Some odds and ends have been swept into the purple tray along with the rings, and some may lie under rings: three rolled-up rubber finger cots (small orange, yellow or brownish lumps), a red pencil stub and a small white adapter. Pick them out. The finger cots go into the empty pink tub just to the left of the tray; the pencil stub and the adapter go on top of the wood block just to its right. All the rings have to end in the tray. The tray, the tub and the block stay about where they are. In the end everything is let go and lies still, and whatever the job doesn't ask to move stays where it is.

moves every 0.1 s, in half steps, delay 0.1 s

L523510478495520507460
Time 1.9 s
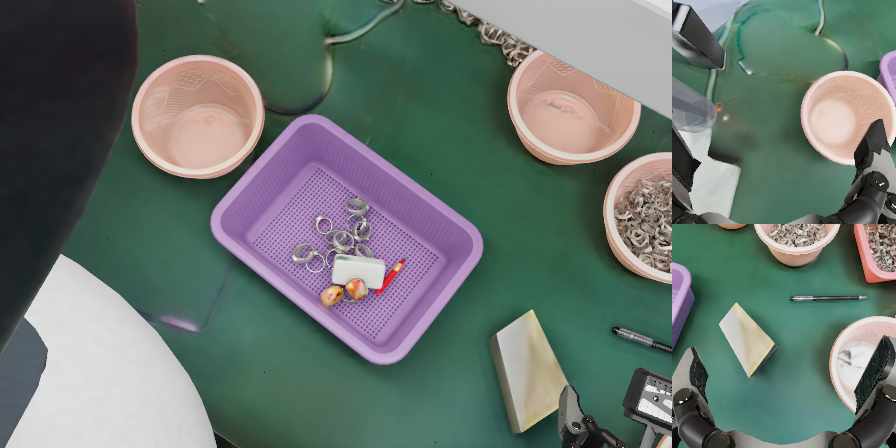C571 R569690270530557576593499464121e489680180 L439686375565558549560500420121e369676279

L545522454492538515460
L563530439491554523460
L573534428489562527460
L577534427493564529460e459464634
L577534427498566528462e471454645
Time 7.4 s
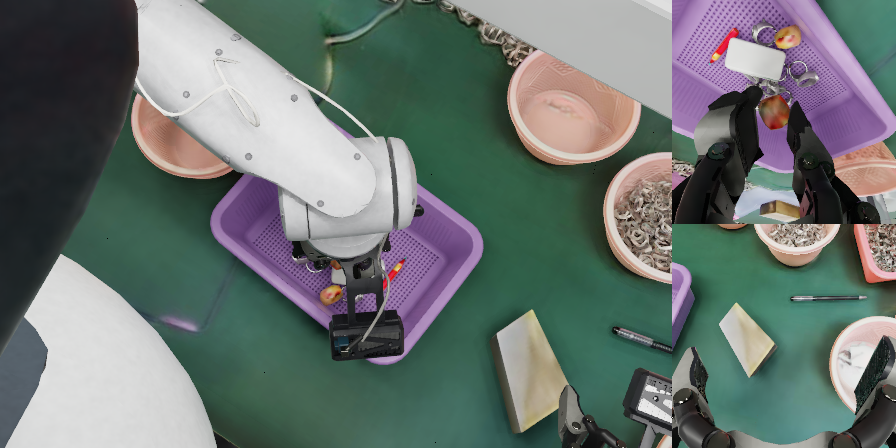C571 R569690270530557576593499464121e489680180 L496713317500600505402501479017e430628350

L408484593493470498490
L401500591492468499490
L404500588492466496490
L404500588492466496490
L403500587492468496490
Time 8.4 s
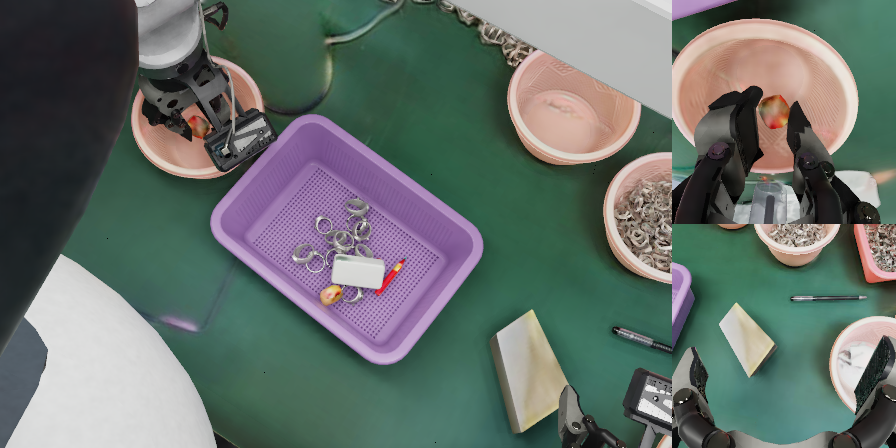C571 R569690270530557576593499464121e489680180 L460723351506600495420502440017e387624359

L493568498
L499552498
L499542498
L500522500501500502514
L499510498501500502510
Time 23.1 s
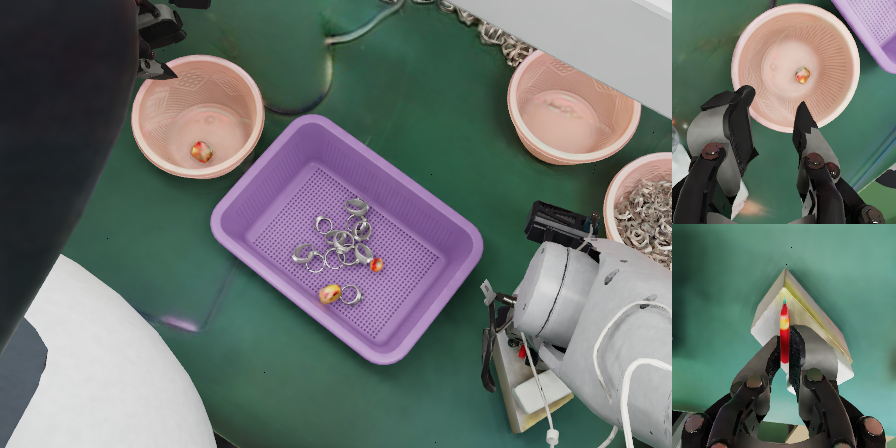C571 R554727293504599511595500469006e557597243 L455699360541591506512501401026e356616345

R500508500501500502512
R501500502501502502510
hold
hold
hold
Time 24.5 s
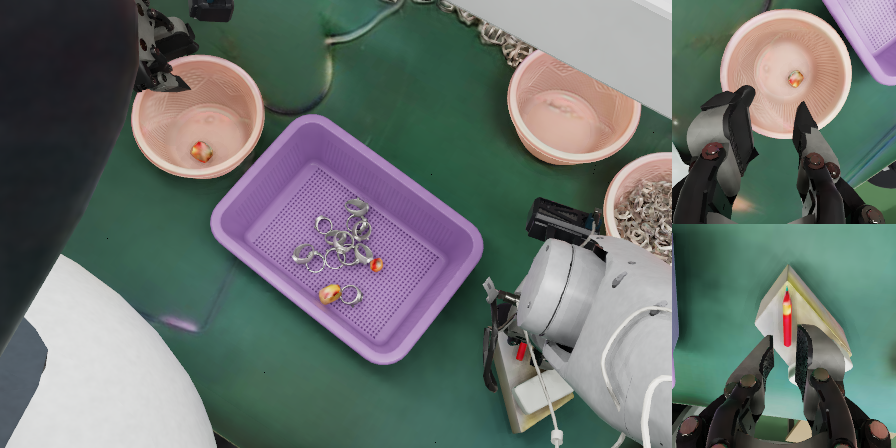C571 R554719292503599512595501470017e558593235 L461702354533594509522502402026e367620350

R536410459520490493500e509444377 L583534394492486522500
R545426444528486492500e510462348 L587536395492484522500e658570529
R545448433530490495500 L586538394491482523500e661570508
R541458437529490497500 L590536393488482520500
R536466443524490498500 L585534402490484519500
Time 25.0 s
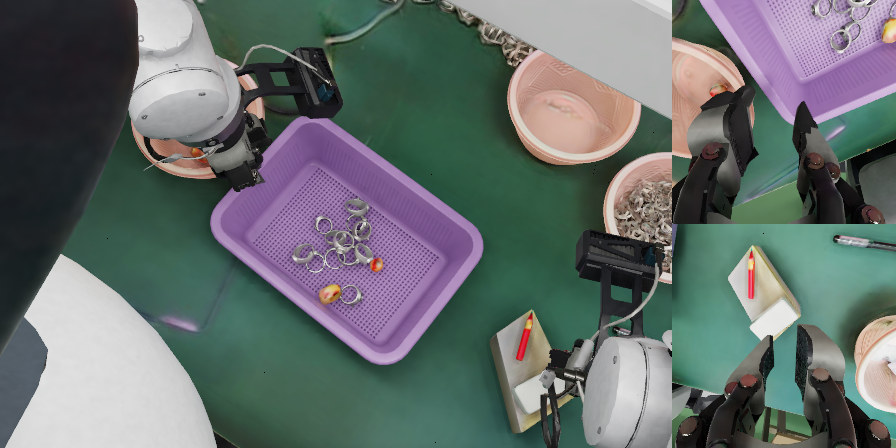C571 R565701278506593535599500483017e557583207 L484711326510599505540501408026e405634355

R534470453523492496500 L577536412491484518500
R521482475513496497500 L565536422492488515500
R507492489 L556536430493490514500
R497496500e499504490 L545532444495492510500
Re501506492 L540530451496494508500
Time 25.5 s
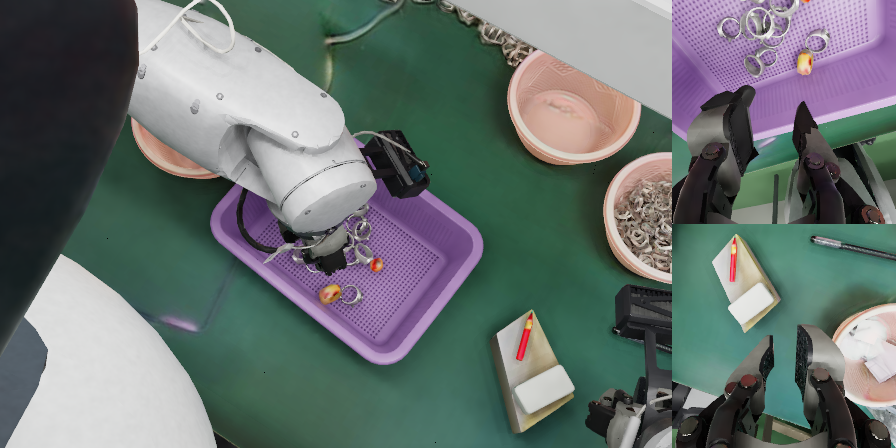C571 R568698273507590542599499486017e555582194 L498719309498600501548501412026e428642348

L522518474498496504500
L508506485
hold
hold
hold
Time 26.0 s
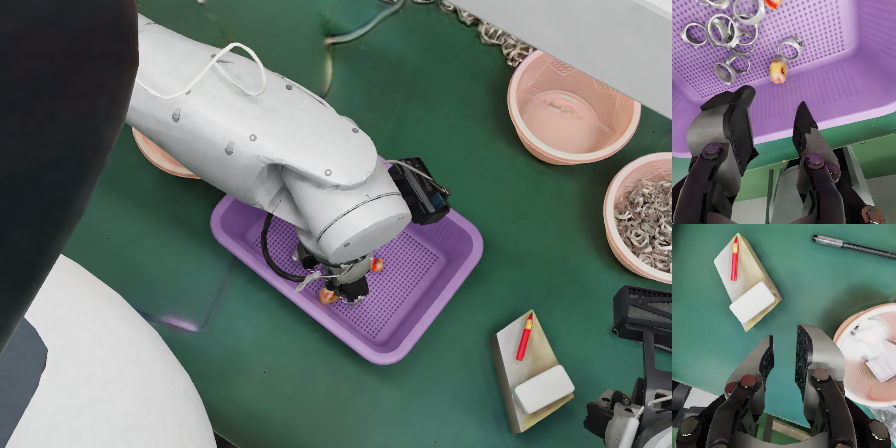C571 R568698273507590543599499486017e555583194 L500721307497600500549501413026e432648342

L499522498498500501500
L496542498497502503500
L493556495
L493562495498502504500
L495556497e507512486
L496548498e507508489
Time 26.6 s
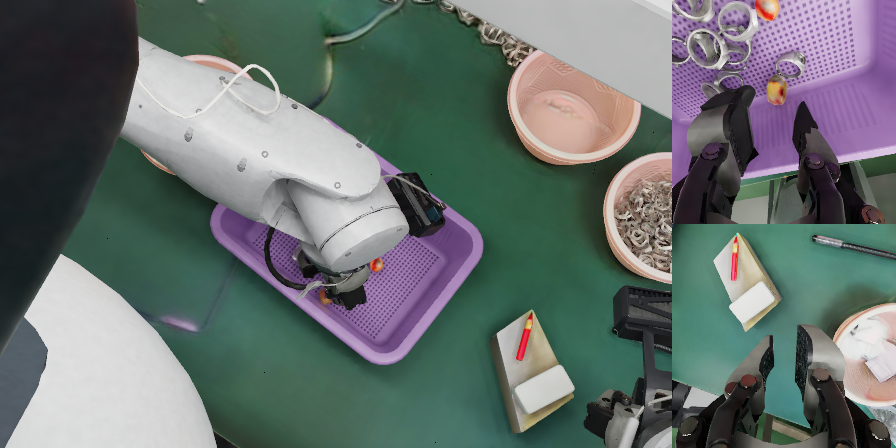C571 R568698273507590543599499486017e555583194 L500733306495600498548500412026e432652339

L498536501
L497530497
L499516496500500500474
L499506498500500500474
L500500500500500500485
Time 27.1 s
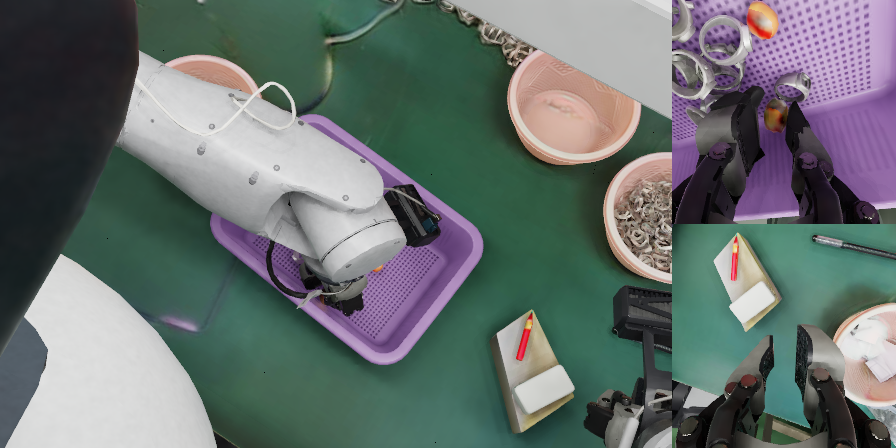C571 R568698273507590543599499486017e555583194 L500739307495600498548501412007e432654338

L499500498500500500494
L499500498500500500493
L500500497500500500494
L499480498
L499460498
L503434500
L504418502
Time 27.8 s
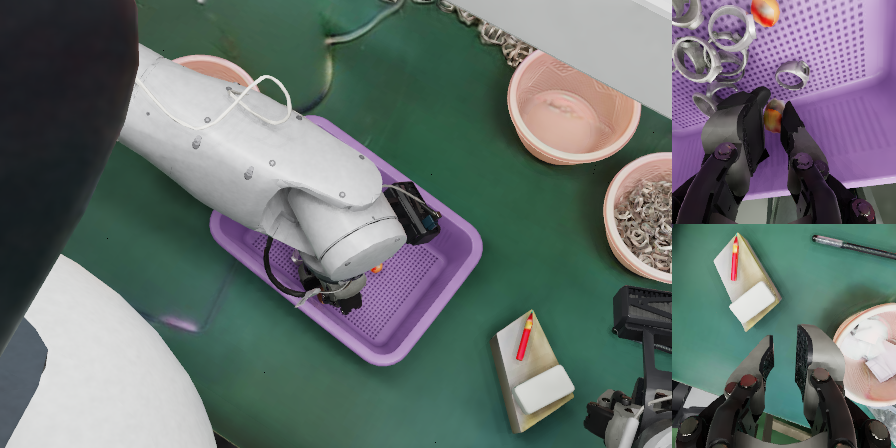C571 R568698273507590543599499486017e555583194 L499732306494600498549501413007e433651340

L507444505
L505480503e505478512
Le504488505
L500498503
hold
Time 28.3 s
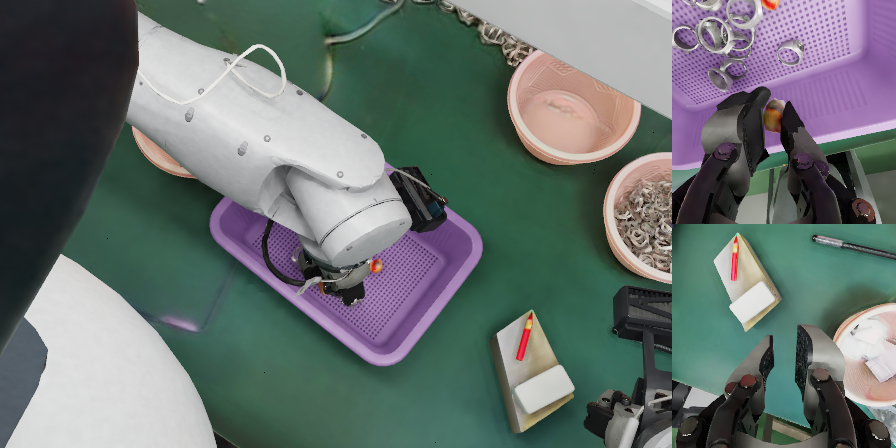C571 R568698273507590543599499486017e555583194 L500725306495600498548501413007e432645344

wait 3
L490474513500506500494
L481448527500512497493
L462436558503520495494
L447440576502524493493e431430561
L432464599502526493493e407436557
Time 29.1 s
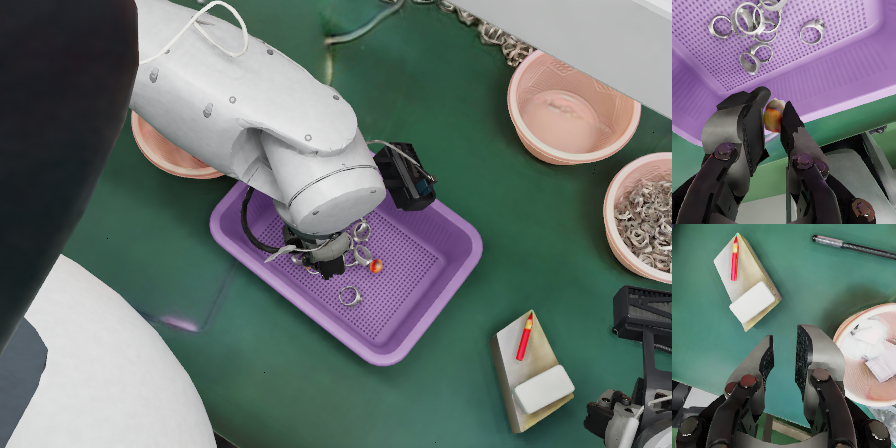C571 R568698273507590543599499486017e555583194 L492714315497600498536499407007e423638351

L424486611505528493494
L415498611503526495494
L417500609503526495494
L417500609503526495494
L417500609502526493494
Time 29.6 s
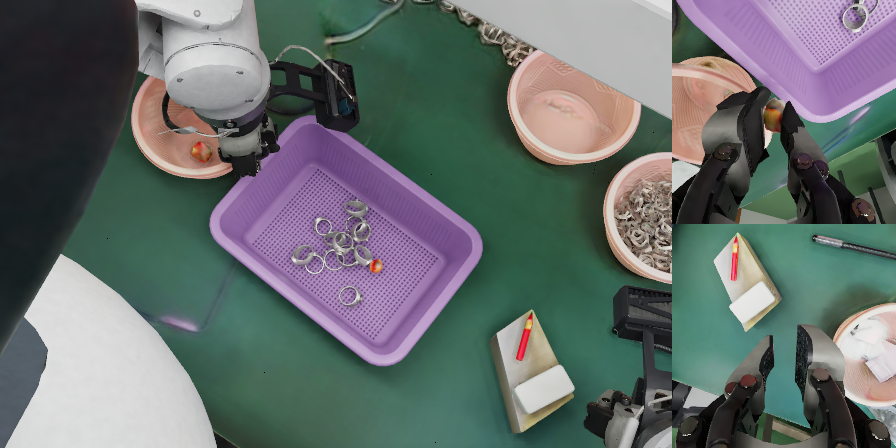C571 R568698273507590543599499486017e555583194 L473713342504600501509500400007e399627359

L426520596500522494494
L434542587502518496494
L457568552502510499494
L474582528
L488578502
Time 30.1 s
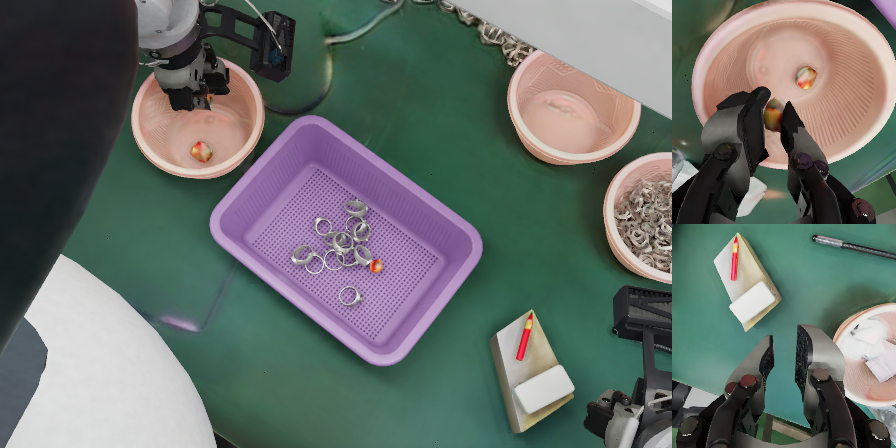C571 R568698273507590543599499486017e555583194 L461724359508600501495502400007e385626358

L492570499e512540493
L496554498e509536492
L499544498
L503522500499500498514
L500508500498502501514
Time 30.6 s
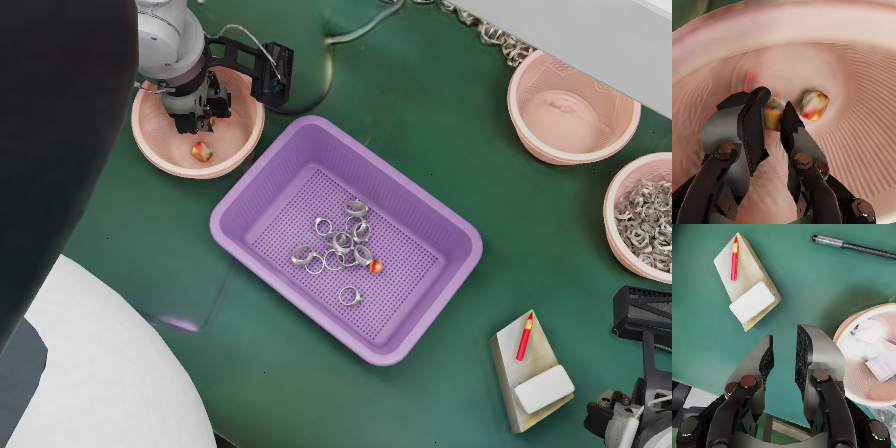C571 R568698273507590543599499486017e555583194 L460736359508600500495501400014e387633357

L498502501500500500511
hold
hold
hold
hold
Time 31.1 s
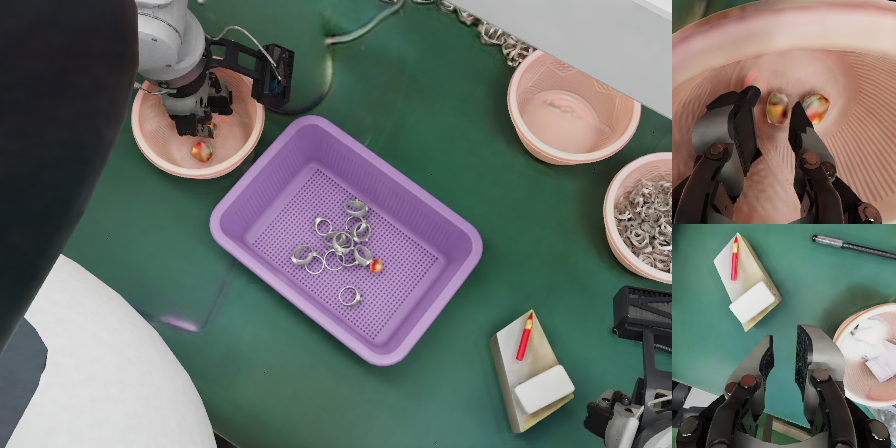C571 R568698273507590543599499486017e555583194 L460735359507600500495501400020e386631357

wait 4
L500468500
L500436500
L517402496500506500500
L527388485500510500500
L563416457502526499500
L590452432501540502500e579512510
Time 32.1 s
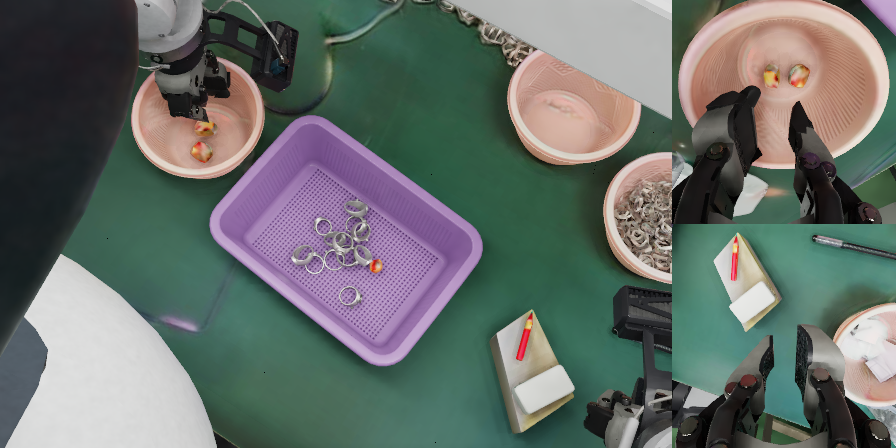C571 R568698273507590543599499486017e555583194 L467715353505600500482501402020e392628358

L606482411501548504500e610526504
L608494411503546503500
L604502412501546504500
L604502415501546504500
L598506420503542503500
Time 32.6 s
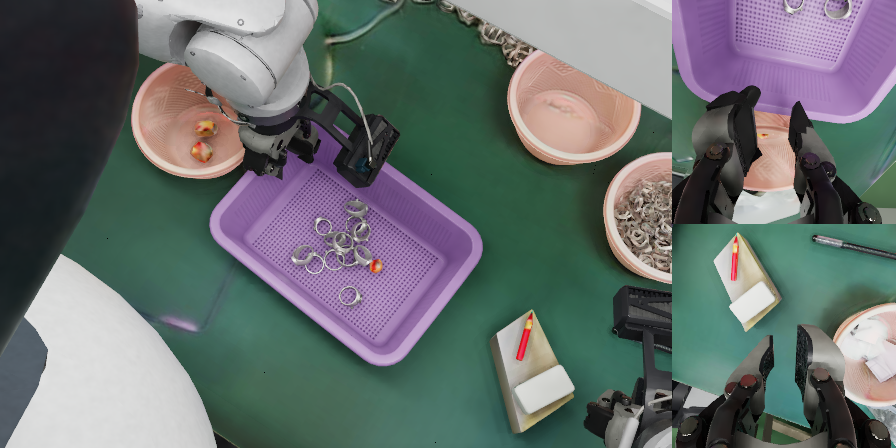C571 R568698273507590543599499486017e555583194 L493714331502600499444500417020e418631355

L592512426504538502500
L576520436505530503500e603494455
L569524442503522503500e592492451
L556524458503518503500
L547526463501514502500
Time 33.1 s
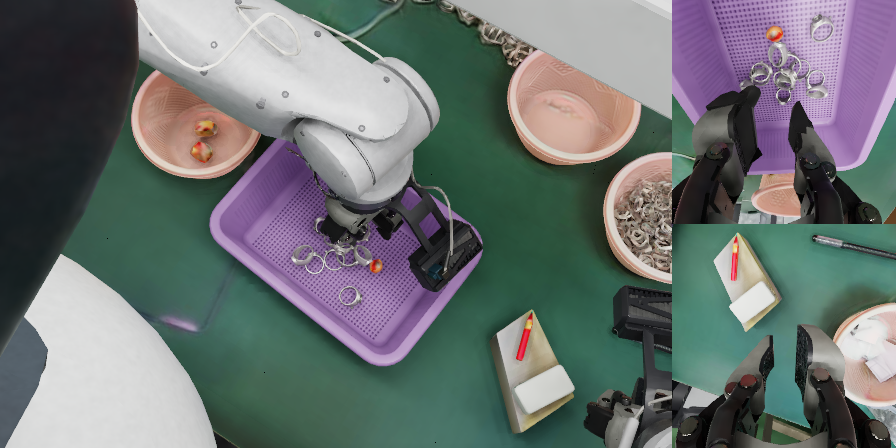C571 R568698273507590543599499486017e555583194 L511719317500600501426501432020e439632346

L526518481501506502500
L506508492
hold
hold
hold
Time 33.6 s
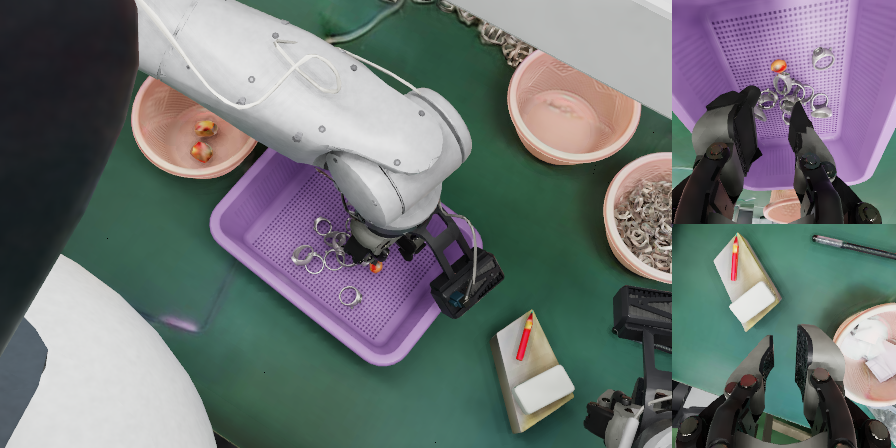C571 R568698273507590543599499486017e555583194 L513721315500600501426501433020e444635341

L500522500500492500500
L500544500500486500500
L496562498501486502500
L497566497501488502500
L497560497500494500500
L499552498
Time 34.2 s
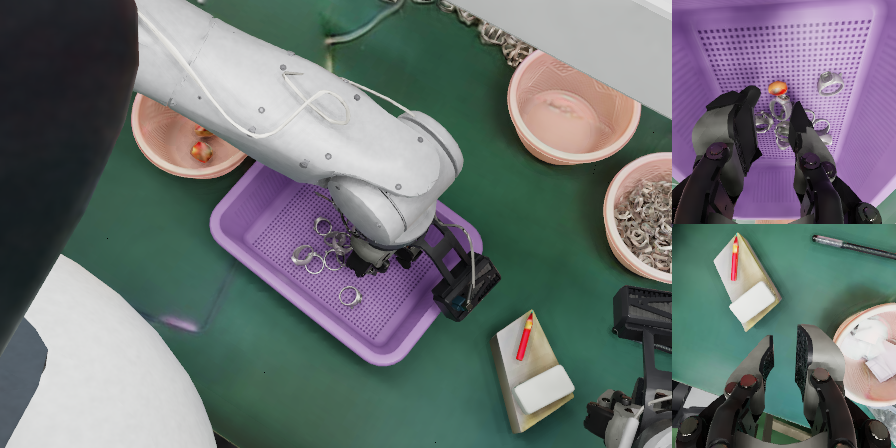C571 R568698273507590543599499486017e555583194 L513734315500600501433501426020e445639338

L499538498
L499530498
L500516500500500500480
L498506501501500502480
L500500500500500500487
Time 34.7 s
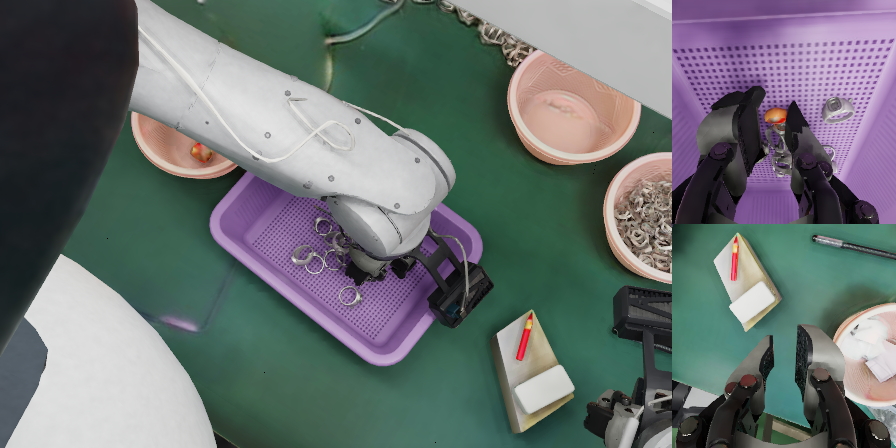C571 R568698273507590543599499486017e555583194 L513740315500600501433501426014e445642336

L500500500500500500487
L500500500500500500487
L500478500
L500458500
L506428500
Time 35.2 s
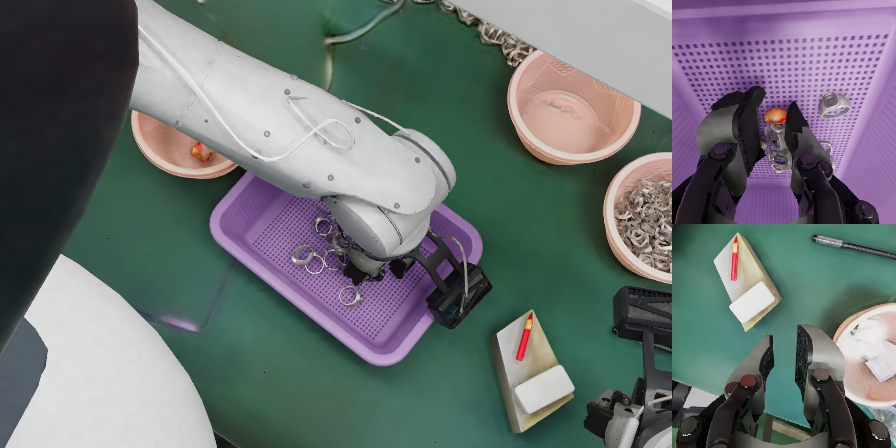C571 R568698273507590543599499486017e555583194 L512737315499600502433500426014e445641337

L506412500
L506440500
L506478500
L500498500
hold
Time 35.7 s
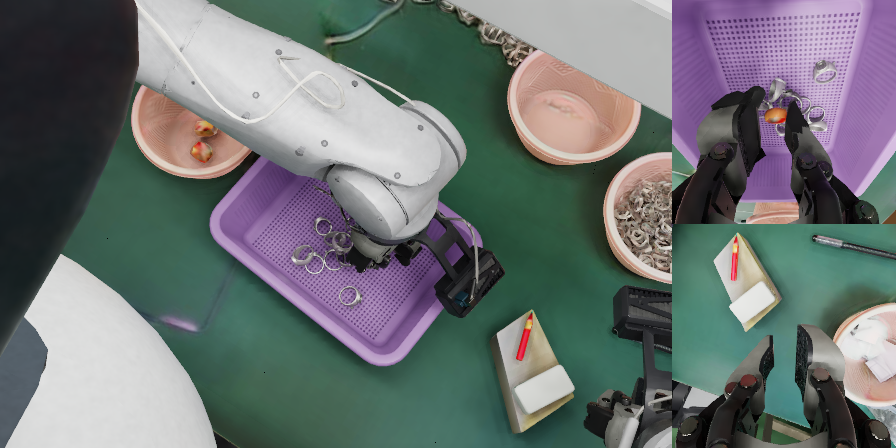C571 R568698273507590543599499486017e555583194 L513726315500600502433501426014e442635342

hold
L489474509500498500490
L479450515499496498490
L459434535497492497490
L439434546497490497490
L418458564499488496490e408452562
L408478567498490494490e396458556
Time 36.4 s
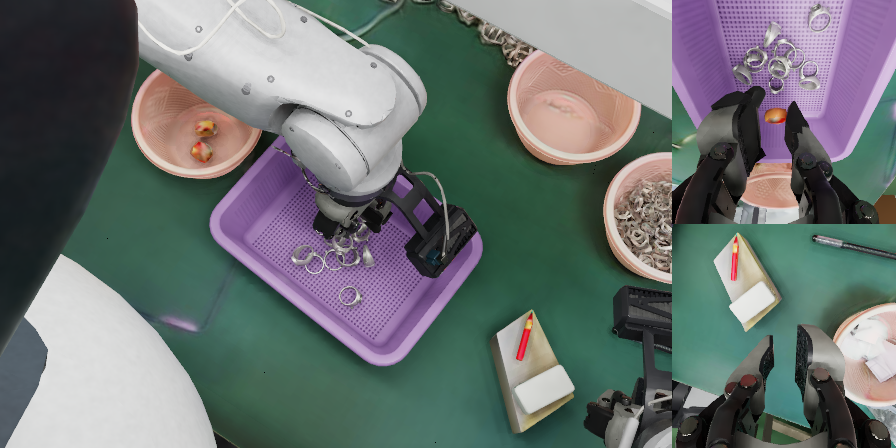C571 R568698273507590543599499486017e555583194 L498713325502600499439501421014e426628352

L394494576499490498490
L397498574499488498490
L399500572499488496490
L397500571499488496490
L397502571497488497490
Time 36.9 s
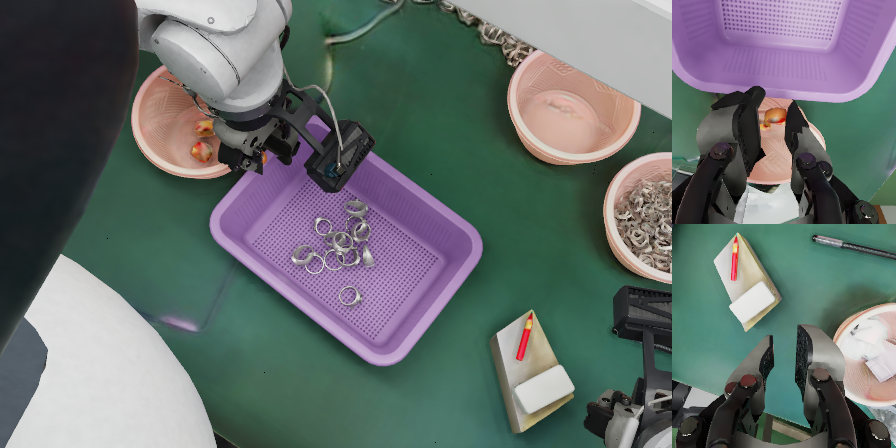C571 R568698273507590543599499486017e555583194 L475712341505600498446501416014e402623359

L399504569497488497490
L417528560499490498490e409510485
L434552545499492498490e438522482
L461572522499494498490
L479576512
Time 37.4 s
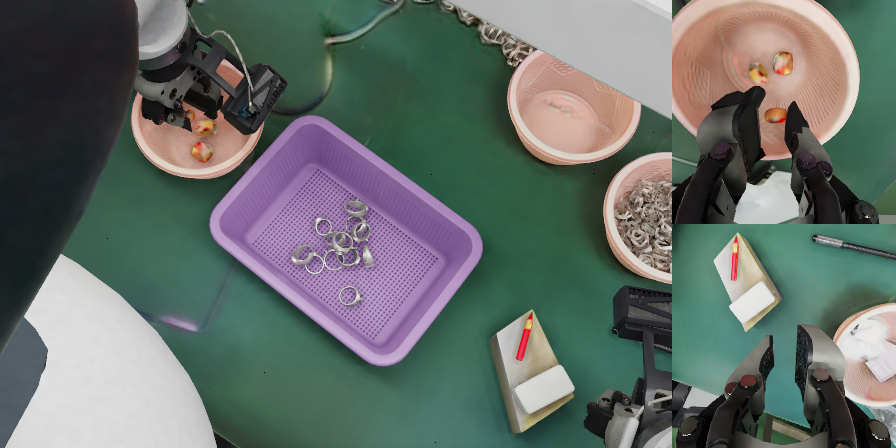C571 R568698273507590543599499486017e555583194 L457721355508600498453502412014e383624358

L492570499
L496562498
L499548498
L497538497
L499520498498500501514
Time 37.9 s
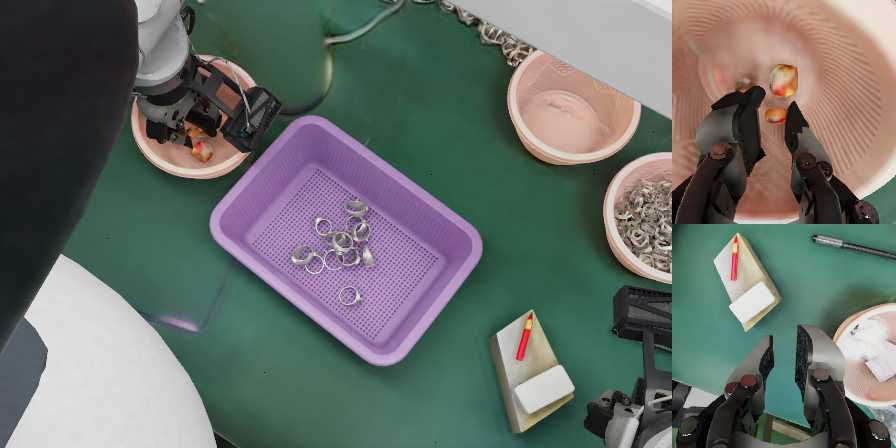C571 R568698273507590543599499486017e555583194 L456735354507600497453501412014e384629357

L497508500498500501511e497512497
L500502500500500500509e495510497
hold
hold
hold
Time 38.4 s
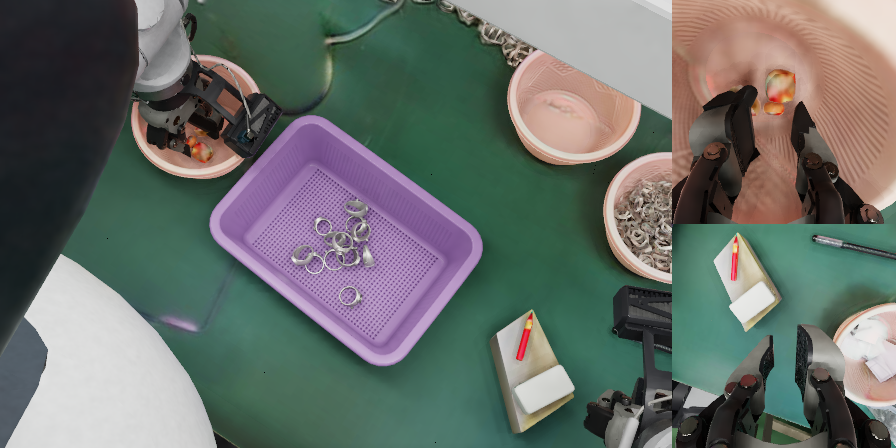C571 R568698273507590543599499486017e555583194 L456736354507600497453501412024e384630357

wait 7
L500472500
L500442500
L505410503500498497500
L505396503499496496500
L505396512496476485500
L504402517492458475500e424472475
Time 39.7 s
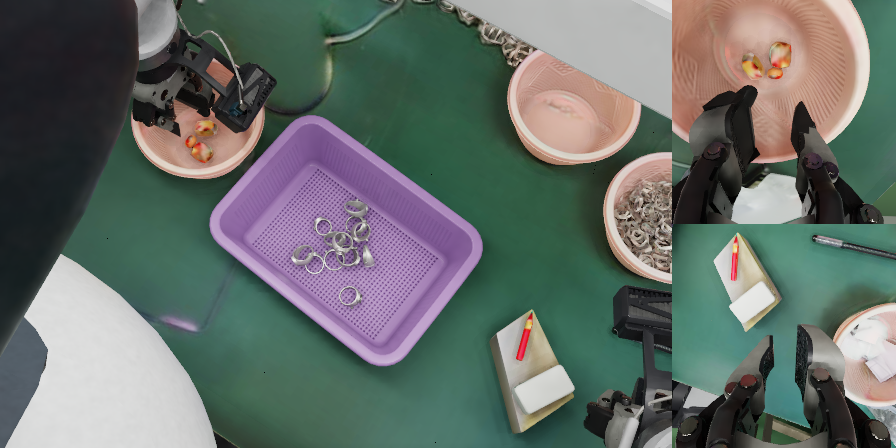C571 R568698273507590543599499486017e555583194 L456713355513599496464501407024e374623354

L498422523491450471500e415480464
L497438521493446470500
L493452519497444469500
L494458518499444467500
L492478506497468481500
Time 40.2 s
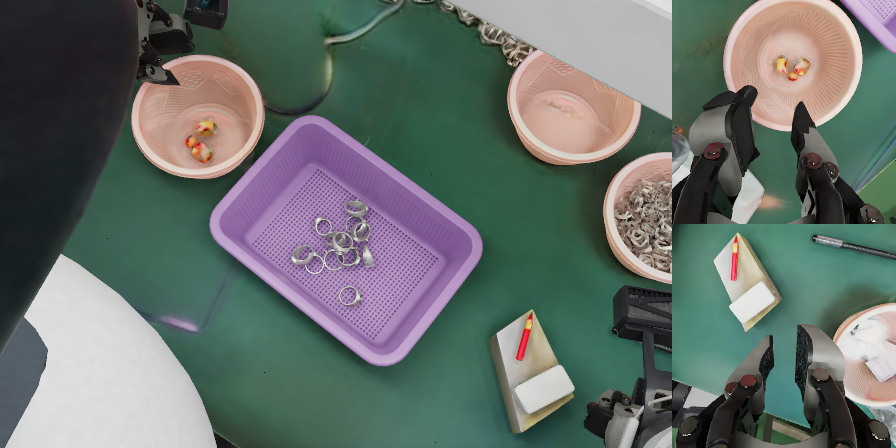C571 R568698273507590543599499486017e555583194 L456700360539592504509501400024e359618348

L494496500499492496500
hold
hold
hold
hold
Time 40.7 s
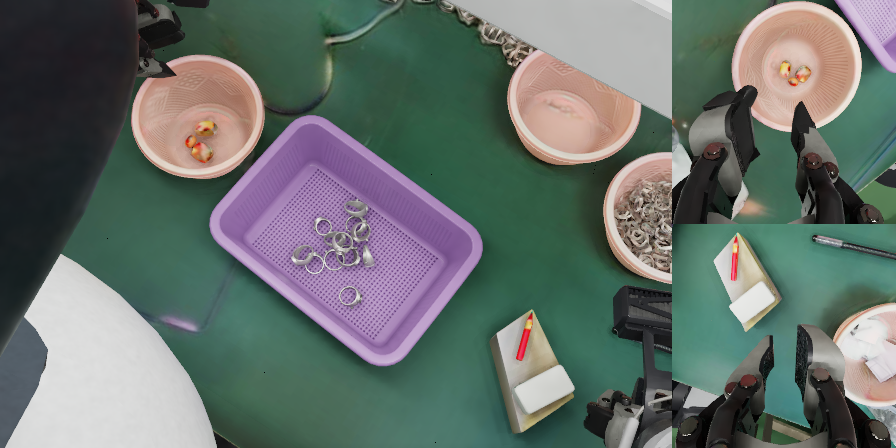C571 R568698273507590543599499486017e555583194 L455699361541591506513500401024e355616345

hold
hold
hold
hold
hold
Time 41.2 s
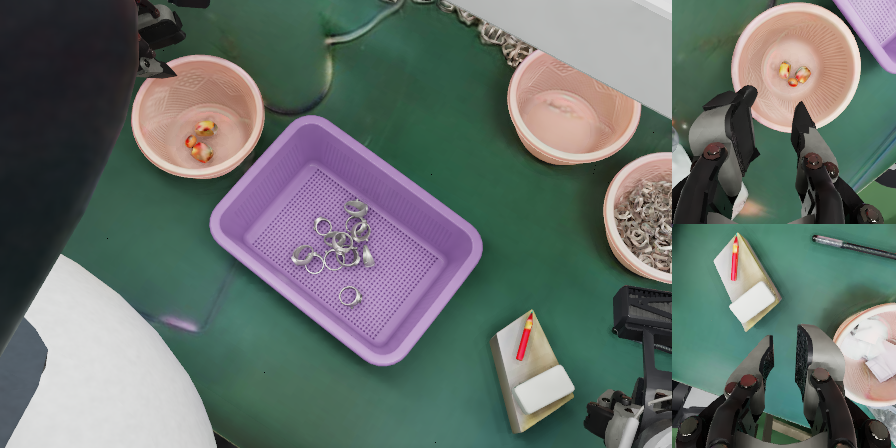C571 R568698273507590543599499486017e555583194 L455699360541591505512500401024e355616345

hold
hold
hold
hold
hold
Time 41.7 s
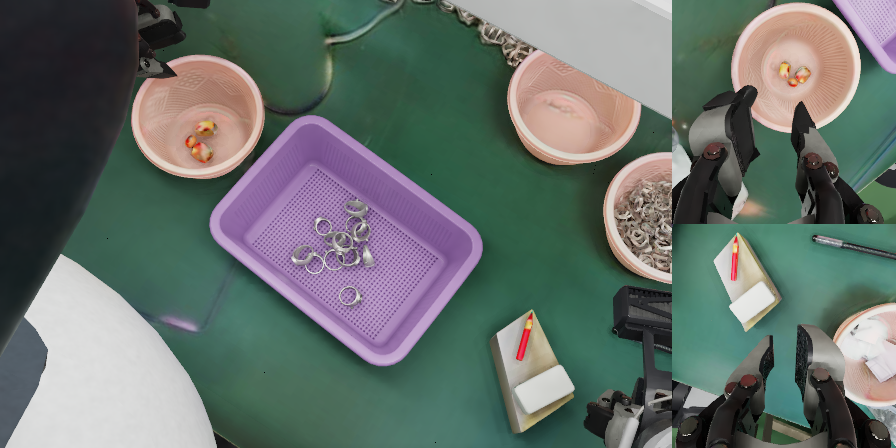C571 R568698273507590543599499486017e555583194 L455699360541591505512500401024e355616345

done
